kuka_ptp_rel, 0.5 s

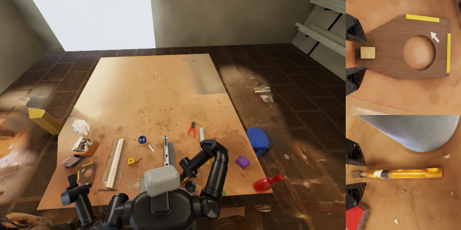R joints 71 -153 -33 -136 -48 62 8, 286 -247 19, 13 -23 -97, 87 50 0, 27. L joints 16 32 49 -103 -12 76 -54, 242 678 37, 42 15 -89, 33 -95 -1, 39. Camera -49 -51 1307, 63 -3 -78, -6 -100 -1

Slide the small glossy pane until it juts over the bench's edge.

R: PTP_REL {A1 -8.60, A2 1.72, A3 -4.19, A4 -7.76, A5 -5.36, A6 2.65, A7 3.14}
R: GRIP(28.2)
L: PTP_REL {A1 14.25, A2 0.85, A3 -2.29, A4 -20.06, A5 1.45, A6 1.98, A7 -9.26}
L: GRIP(60.4)
